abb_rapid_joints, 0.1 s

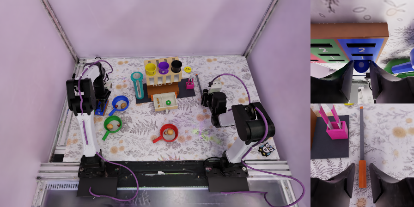R joints 8 97 25 52 2 3, 399 -253 63, 93 10 -35, 9 -100 -3, 29. L joints 4 135 105 -78 -6 14, 341 354 31, -30 7 -95, -19 -98 -1, 29. Camera -180 15 967, 50 2 -86, 0 -100 -2
T_ROB_R: MoveAbsJ [8.4,97.2,24.9,51.8,2.1,2.7], vmax, fine, tool0;
T_ROB_R: g_MoveTo 29.3;
T_ROB_L: MoveAbsJ [3.6,134.6,105.0,-78.2,-5.9,13.9], vmax, fine, tool0;
T_ROB_L: g_MoveTo 29.0;

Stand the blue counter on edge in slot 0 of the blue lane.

T_ROB_R: g_MoveTo 29.4;
T_ROB_L: MoveAbsJ [3.0,138.0,109.4,-82.0,-6.5,12.6], vmax, fine, tool0;
T_ROB_L: g_MoveTo 0.0;
